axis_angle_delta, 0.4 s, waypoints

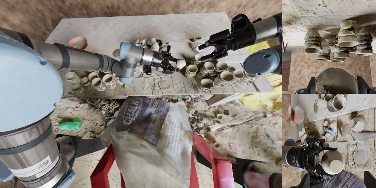R 534 -193 237, 1 81 -58, 10 -58 -81, 87. L 518 -103 169, 12 -92 -38, 99 13 -1, 69. Camera 138 39 584, 40 10 -91, 11 -99 -6

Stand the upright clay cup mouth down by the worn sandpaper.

right position: -1.3 3.9 -3.8; rotation: 0.71 0.55 0.44 10.5; gripper: 8.8
left position: 0.0 0.0 0.0; rotation: -0.90 -0.42 -0.12 0.1; gripper: 2.9
